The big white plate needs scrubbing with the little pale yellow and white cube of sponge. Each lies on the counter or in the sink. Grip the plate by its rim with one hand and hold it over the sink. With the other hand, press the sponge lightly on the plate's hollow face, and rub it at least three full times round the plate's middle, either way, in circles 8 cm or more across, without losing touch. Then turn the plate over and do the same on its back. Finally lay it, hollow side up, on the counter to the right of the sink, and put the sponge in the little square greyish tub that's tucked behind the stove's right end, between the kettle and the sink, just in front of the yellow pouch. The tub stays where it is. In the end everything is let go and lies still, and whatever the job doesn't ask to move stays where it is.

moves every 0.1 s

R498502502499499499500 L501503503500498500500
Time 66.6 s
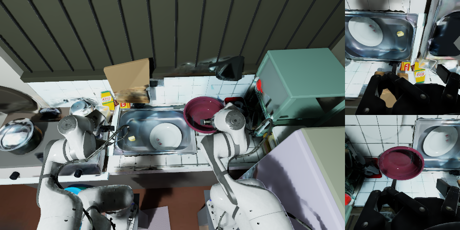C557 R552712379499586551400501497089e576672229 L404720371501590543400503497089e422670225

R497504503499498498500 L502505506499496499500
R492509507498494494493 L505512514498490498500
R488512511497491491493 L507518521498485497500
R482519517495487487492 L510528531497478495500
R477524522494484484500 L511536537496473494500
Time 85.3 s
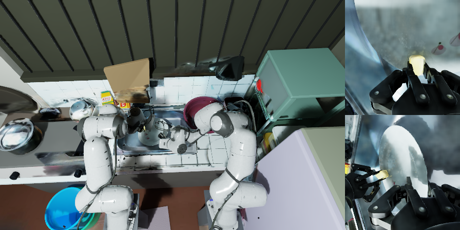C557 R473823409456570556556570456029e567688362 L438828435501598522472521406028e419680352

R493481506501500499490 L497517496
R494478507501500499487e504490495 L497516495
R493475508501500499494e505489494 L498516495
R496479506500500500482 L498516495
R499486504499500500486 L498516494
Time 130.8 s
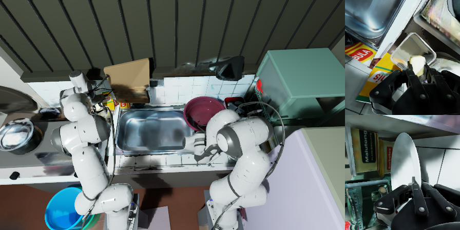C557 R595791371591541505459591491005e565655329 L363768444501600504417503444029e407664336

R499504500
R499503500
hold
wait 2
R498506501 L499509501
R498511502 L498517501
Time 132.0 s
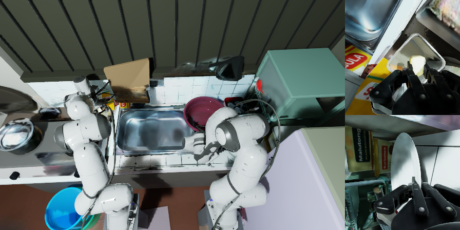C557 R595798372591541504459591491005e566659337 L363782445502600503417503444029e405669341

R496515503 L498542504
R496515503 L499535503
R496516503 L499529503
R497511502 L499520503
R497507500 L499515503
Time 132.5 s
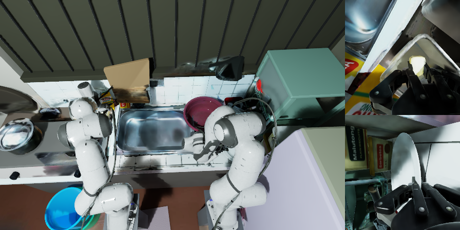C557 R594803373591541504459591491005e566663342 L363795445502600502417503444029e404674346

R498504499500500502495 L499509503
R498501499501500504495 L499504503
R498500499501500504523 L499501503503500501514
R498500499501500504524 L498500503503500501511
R498500499501500503523 L498500502502500501511
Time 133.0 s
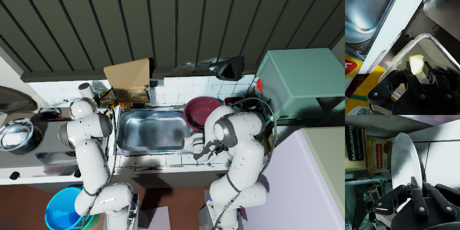C557 R594803374591542504459591491015e566664342 L363797445502600503417503444038e404675347

R498501498500500503518
R498502497500500503508
R498502497500500503500
R498502497500500503500
R498502497500500503500
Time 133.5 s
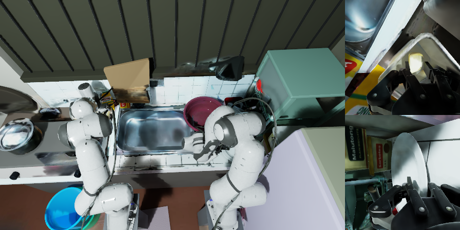C557 R594803374591542504459591492028e566663342 L362796446501600504417503444040e404675347

R498502497500500503500
R498502496499500503500
R498503496499500503500 L501501498
R499502496 L501500498
R492501495500500504500 L501491497
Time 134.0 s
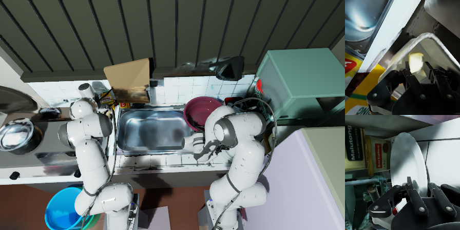C557 R593803374590543504457590492028e566663341 L362797446501600505417503444040e404675346

R485501495501500506500 L501481497
R476499495501500508500 L501466497
R468496493502500509500 L501452495
R466495492502501508500 L501448492
R465484492502500509500 L501439489
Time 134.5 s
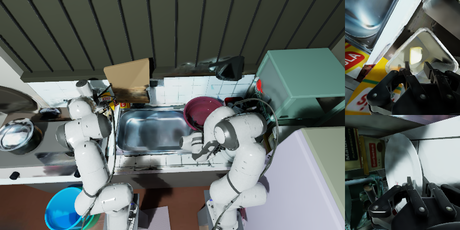C557 R586803374586550506450587495028e565660337 L362787448501600507417505444040e404671343

R464475492502500509500 L500434486
R469458492501500508500 L499431480
R475442492500499507500 L499429475497500501500
R482440493499499506500 L500429470497500501500
R487443493499498505500 L501431466497500502500
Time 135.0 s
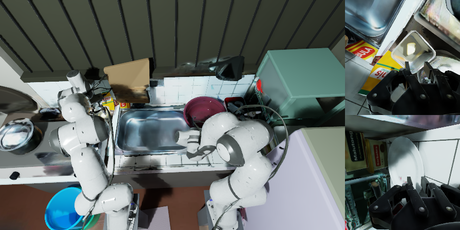C557 R576787374583556506444583498028e563651320 L362763444502600507417506445040e406662334

R493462492499498503500 L501448469497500502500
R496481492498498503500 L502465473497499502500
R497496491497499502500 L502480478497499501500
R496505492496499502500 L501488482496499501500
R494507493496499503500 L501490484496499502500
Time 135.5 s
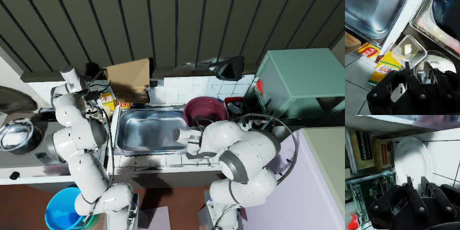C557 R576779373582556508444583499028e562647306 L363752439502600508416506446040e407657327

R493507494496499503500 L500488485497499502500
R493506495497500503500 L500489486497499502500
R494506495497500502500 L500490486497498502500
R494505495497500502500 L500492487497498502500
R494505495497500502500 L500493487497498502500
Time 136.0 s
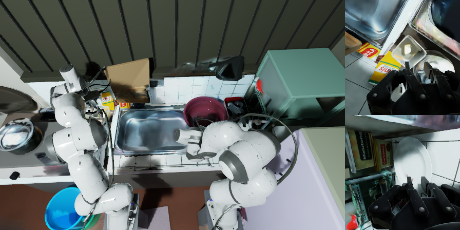C557 R576779373582557508443582498028e562647306 L363751439502600508416506446040e407657326

R494505495497500502500 L500494488497498502500
R494505495497500502500 L499494488497498502500
R494505495497500502500 L499494488497498502500
R494505496497500502500 L499493488497498502500
R496504497 L499493489497498502500
R498503499 L500493489497499502500
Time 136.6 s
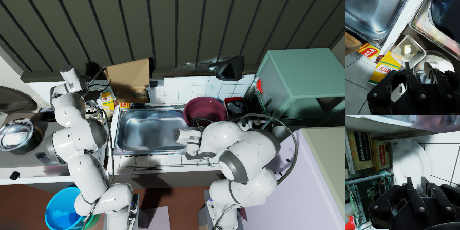C557 R575780372581558506442582497028e562647306 L363751439502600507416506446040e407657326

R499503500 L500493489497499502500
R499503500 L500493489497499502500
R499503500 L500493489497498502500
R499502500 L499493488497498502500
R499502500 L500494490498498501500
R499502500 L500495491498498501500
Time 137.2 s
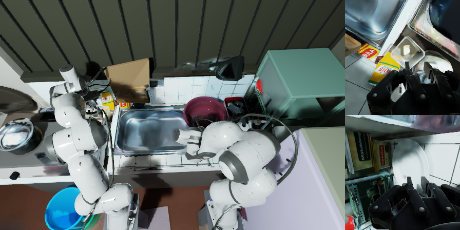C557 R575780372581558506442581496028e562647306 L363750438502600507416505446040e408656325

R499502500 L500497492498498501500
R499502500 L500497492
R500502500 L500497493
L500496493
L500496493
L500496493
L500496493
L500496493
L500496494
L501497496
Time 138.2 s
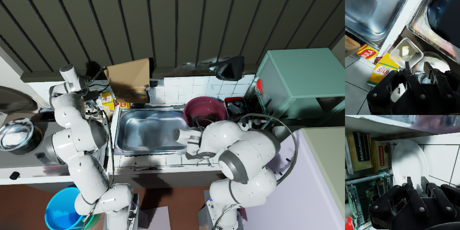C557 R575780372581558506442581496028e562647306 L363749436501600505417504445040e408656325

L501499498
hold
hold
hold
hold
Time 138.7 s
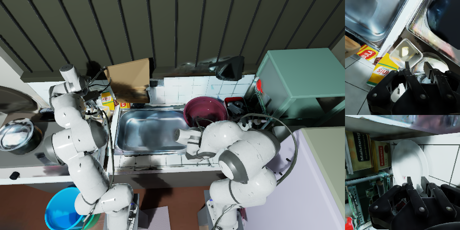C557 R575780372581558506442581496028e562647307 L363749436501600505417503445040e408655324

hold
hold
hold
hold
hold
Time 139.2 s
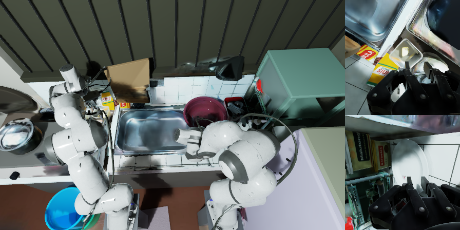C557 R575780372581559506442581496028e562647307 L363749436501600505417503445040e408655324

hold
hold
hold
hold
hold
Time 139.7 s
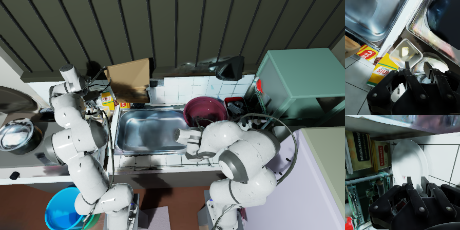C557 R575780372581559506442581496028e562647307 L363749436501600505417503445040e408655324

done
